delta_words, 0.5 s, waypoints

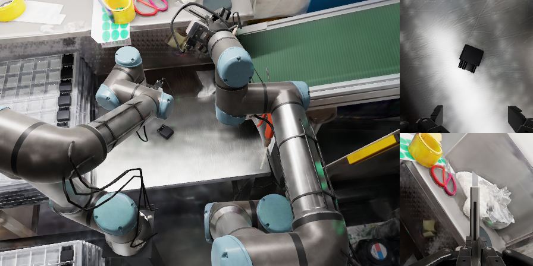R 21 683 786, -18 37 91, 52 -75 41, 13. L -217 1083 743, 0 100 0, -29 0 -96, 88. Camera 1190, 0 85 52, 100 0 0

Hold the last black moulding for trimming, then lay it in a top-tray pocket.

R right 0 close 12 L right 57 down 30 near 4 cw 20 close 1
